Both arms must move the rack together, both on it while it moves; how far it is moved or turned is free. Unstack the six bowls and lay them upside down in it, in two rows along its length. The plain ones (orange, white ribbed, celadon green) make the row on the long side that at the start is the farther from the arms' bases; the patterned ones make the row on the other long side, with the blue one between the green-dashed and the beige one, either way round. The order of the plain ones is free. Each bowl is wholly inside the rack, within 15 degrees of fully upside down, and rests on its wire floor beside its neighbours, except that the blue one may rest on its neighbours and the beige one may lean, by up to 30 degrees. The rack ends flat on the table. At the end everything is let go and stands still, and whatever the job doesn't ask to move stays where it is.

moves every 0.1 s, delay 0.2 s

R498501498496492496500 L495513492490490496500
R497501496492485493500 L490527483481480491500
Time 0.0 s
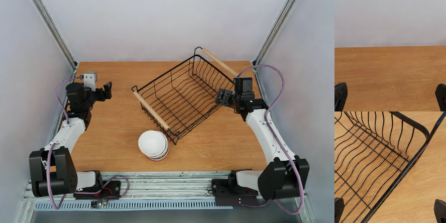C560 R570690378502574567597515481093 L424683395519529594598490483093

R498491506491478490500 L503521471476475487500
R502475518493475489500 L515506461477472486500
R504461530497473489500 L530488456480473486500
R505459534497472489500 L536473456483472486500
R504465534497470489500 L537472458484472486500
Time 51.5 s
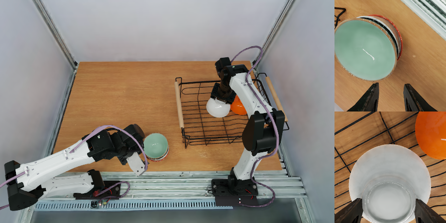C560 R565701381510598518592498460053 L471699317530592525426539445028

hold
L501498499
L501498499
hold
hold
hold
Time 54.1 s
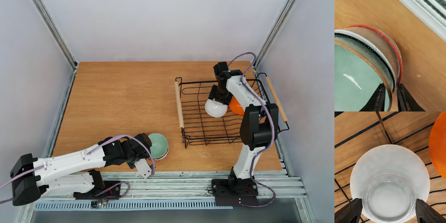C560 R565713388510597521591500460068 L476715320531590529427543447003

hold
hold
R497495492496499501500 L492497495498501504498
R496490486493499503500 L485493491496502507498
R488473493497497510500 L494472495498502501498
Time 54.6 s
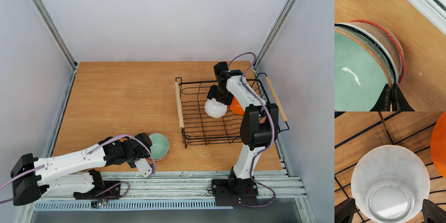C560 R565713388509597521592500460069 L476715320531590529427543447003

R481457503503496517500 L505452499501503494498
R479449505508497526500 L517440502504505481498
R478447501511497532500 L525435504508506469498
R476446490512497536500 L525440505510506460498
R472442485515496539500 L527444505511507455498
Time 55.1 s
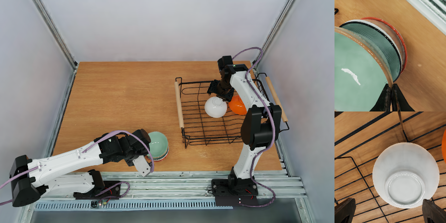C560 R561704389489597523590519461069 L476706320535589528428545448003

R464444479516494540500 L528450509511507453498
R459447476516493540500 L530449512511507452498
R453448474516492540500 L535440517512507450498
R451446472516491540500 L537429520514507448498
R448442469516490540500 L536421521514506447498
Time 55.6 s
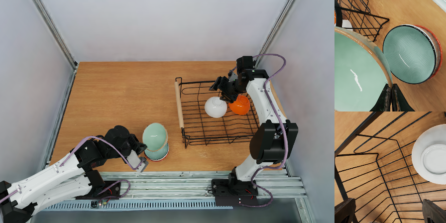C560 R553688382450579535574560469069 L479697324569563535455576452003

R448438466517489539500 L533415521514505447498
R446435462517486538500 L529413518514505447498
R445433459517482538500 L524413516513504447498
R443433456515477536500 L518416513512503448498
R445436455514475534500 L512415510511502448498
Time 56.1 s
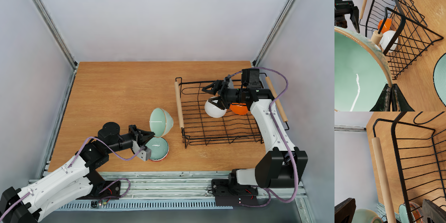C560 R537672369420545540544589487069 L488686334588524540495590456003

R450452458509474528500 L511429508508501453498
R454466460505474524500 L511443506504501458498
R465480470502478517500 L510457502503501467498
R474490478499483512500 L508463498503501474498
R485492486500489507500 L502457494507501478498
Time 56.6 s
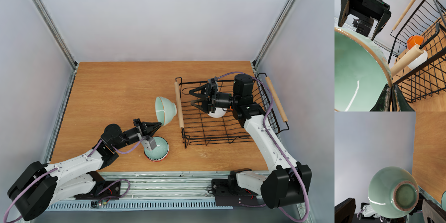C560 R519660356403514518514599501069 L495682341591497542526583450003

R491495491500493504500 L498454493509501481498
R495497493501495502500 L496458493509500484498
R495498493501496502500 L496463493508501487498
R496499494500496502500 L497467493508501489498
R496499494500496501500 L497470493507501490498
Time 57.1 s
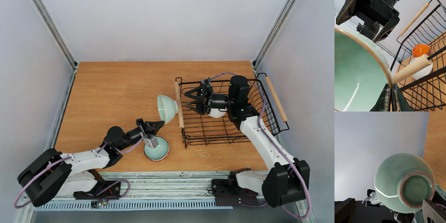C560 R516658354401509512509600502069 L497679341590488542534580450003

R496500495500497501500 L497471493507501490498
R497500497 L497474494507500492498
R499500498 L497479496506500493498
L498486498504499496498
L499494500
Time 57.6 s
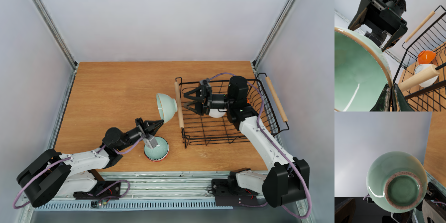C560 R515658352401507509508600503069 L496672340589479541540579453003

hold
L501501502
L501502502
L501502501
L501502501
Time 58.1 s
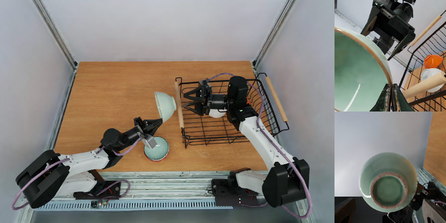C560 R515658352401507509508600502069 L496671339588477541542579455003

L501502501
L501502501
L501502501
L501502501
L501502501
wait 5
R495494502502499504500
R491489503505499507500
R481497501503497507522
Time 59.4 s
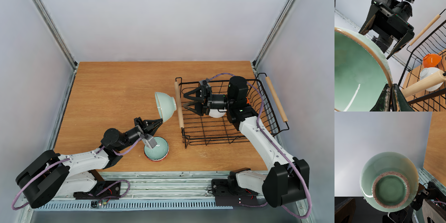C560 R515658352401507509507600502069 L496671340588477541541579455003

R471505497500495506522
R471507495499495504514
R476503495500497502500
R487496499
R494495502503501501500
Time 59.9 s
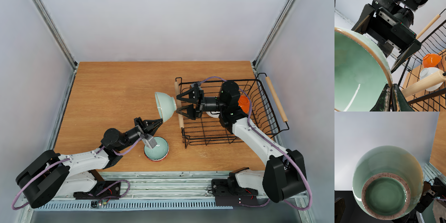C560 R507660349400502500502600500091 L496671340588478541541579455003

R497496505502502501500
R498496505502502501500
R498496505502502501494
R498496504502501501494
R498497504502501501488
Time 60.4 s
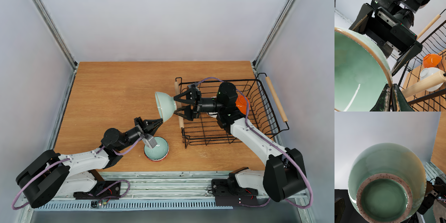C560 R505660348400501500501600501090 L496671340588477541541579455003

R498497503501500501488
R498498502501500500488
R499497500501500500488
R500497500501500500488
R500496500501500500488
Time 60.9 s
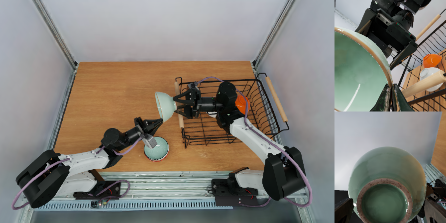C560 R505660349400501501501600502069 L496671340588477541541579455003

R500497500501500500488
R500498500500500500488
R500500499500500500488
R500500498500499500488
R500500498500499500494
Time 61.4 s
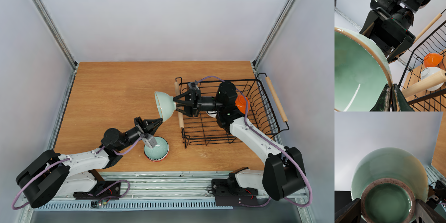C560 R505659350400501502501600503054 L496671340588477542542579455003

R500500498500499500494
R500500498500499500494
R500500498500499500504
R500500498
R500500498
R500500498
R500500498
hold
R500500498
R500500499 L501499499
R500500500500500500500 L501499500500501499498
L501499500500500499526
L501499500500500499526
L501500500499501499521
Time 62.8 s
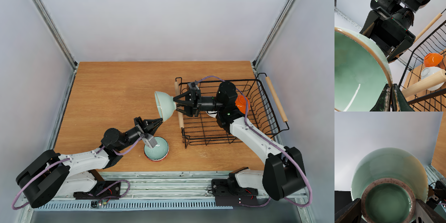C560 R505659350400501502501600503053 L496671340588477542542579455005

L500509500497500502500
L500512501496500503500
L501512501496500503500
R506502501503500499500 L497528503490499507500
R512506502506501497500 L493543504484498512500
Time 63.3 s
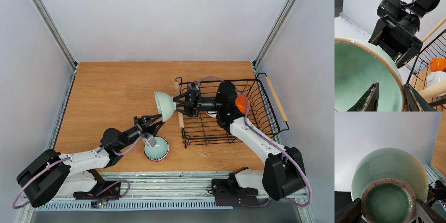C560 R505659350400501502501600502053 L496667340587473541545579458028

R528511508510506494500 L483552504478494516500
R542513512514512492500 L474553504474489517500
R555508513518516488500 L472543502472485517500
R559503508521517485500 L475540502470482518500
R557500506520515480500 L480539499466482520500
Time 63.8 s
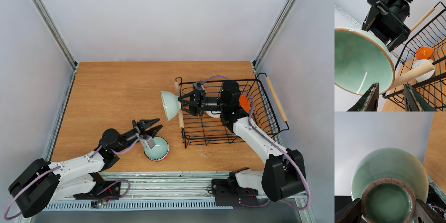C560 R515663355401507513509599510053 L491675339587489548539576447028

R555497507518514477500 L484532496465482521500
R550499508514511472500 L485526493465482521500
R547504507510509469500 L484528490465482522500
R541512509506505465500 L484533486465483523500
R539519511502502463500 L483535484466483523500
